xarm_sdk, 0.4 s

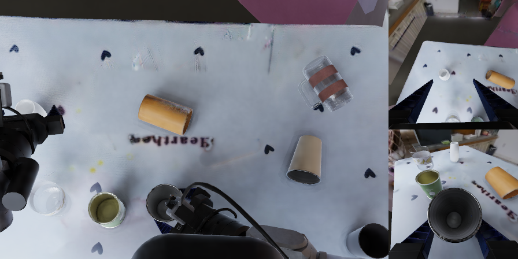R 262 58 62, 42 73 -53, 87 -50 0, 73. L 420 335 242, 73 10 -67, 13 -99 0, 103. Camera 118 -13 1130, 29 1 -96, 3 -100 0
right.set_servo_cartesian([261.5, 58.2, 62.1, -179.8, -58.0, 59.7])
right.set_gripper_position(596)
left.set_servo_cartesian([419.9, 335.1, 242.2, -179.7, -47.8, 7.4])
left.set_gripper_position(844)

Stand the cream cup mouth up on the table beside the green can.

right.set_servo_cartesian([261.7, 58.4, 62.1, -179.9, -58.0, 59.9])
right.set_gripper_position(850)
left.set_servo_cartesian([419.8, 335.0, 242.0, -179.7, -47.8, 7.4])
left.set_gripper_position(849)
